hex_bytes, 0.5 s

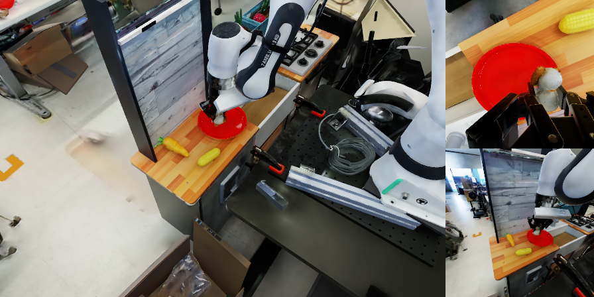R -11 780 716, -7 100 6, -87 -3 -49, 33. Camera 877, 1 80 60, 100 -1 0

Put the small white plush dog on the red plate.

67D6839C18117F7846FFA
